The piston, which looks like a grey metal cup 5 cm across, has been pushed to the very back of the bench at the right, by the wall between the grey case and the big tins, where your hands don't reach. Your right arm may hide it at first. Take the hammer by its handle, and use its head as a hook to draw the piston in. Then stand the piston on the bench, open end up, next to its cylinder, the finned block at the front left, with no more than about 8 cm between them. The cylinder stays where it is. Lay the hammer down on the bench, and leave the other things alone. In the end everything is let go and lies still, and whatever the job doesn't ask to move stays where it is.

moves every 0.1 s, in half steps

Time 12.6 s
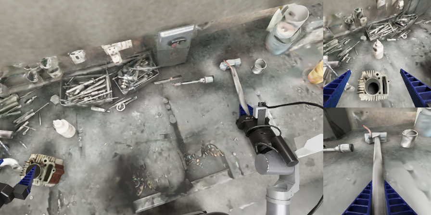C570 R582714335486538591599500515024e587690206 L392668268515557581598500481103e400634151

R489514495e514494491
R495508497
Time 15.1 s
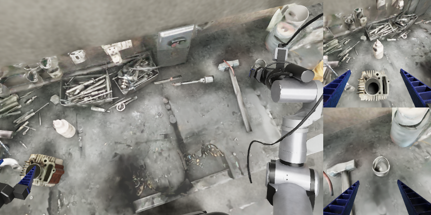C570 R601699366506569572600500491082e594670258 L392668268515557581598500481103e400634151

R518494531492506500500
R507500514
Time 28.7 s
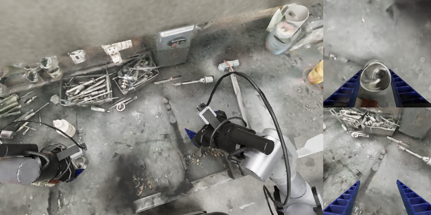C570 R526688308446567552569499572079e601676242 L421717273533593519550500413056e391609211

L502500500500502500520
L503496505
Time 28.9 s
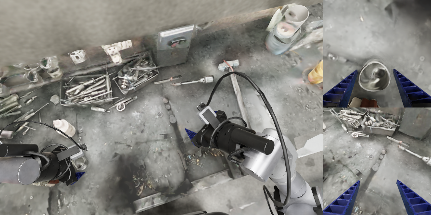C570 R526688308446567552569499572079e601676242 L421718273533593518549500413075e391609211

L502496502
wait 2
L502480502
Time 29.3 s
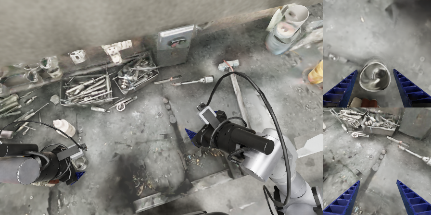C570 R526688308446567552569499572079e601676242 L421717273533593518549500413075e391609211

L502464502
L502426502
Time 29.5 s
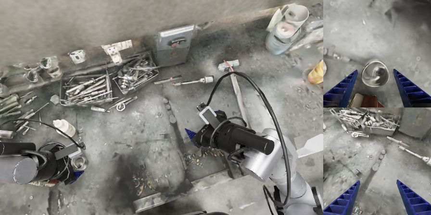C570 R526688308446567552569499572079e601676242 L421712273533593518549499413075e391607208

L500396500
L501400506
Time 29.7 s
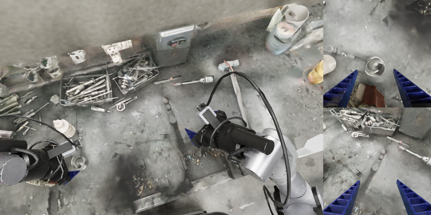C570 R526688308446567552569499572079e601676242 L420703273532593518549499413075e391605205

L503414505
L504442501
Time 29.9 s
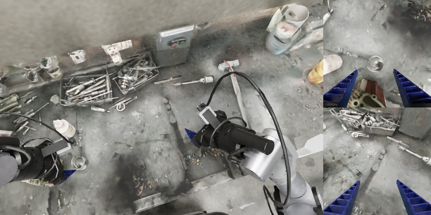C570 R526688308446567552569499572079e601676242 L420693273532593518549500413075e391603201

L503464503
L502484498
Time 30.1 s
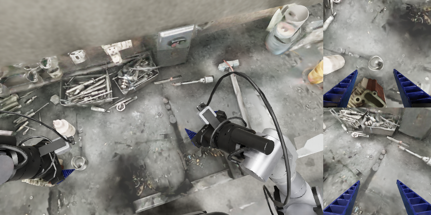C570 R526688308446567552569499572079e601676242 L421690273533593518549500413075e391603201

L502494500
hold
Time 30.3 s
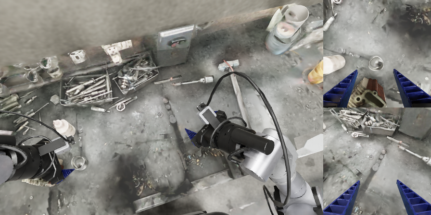C570 R526688308446567552569499572079e601676242 L421690273533593518549500413075e391603200

hold
hold
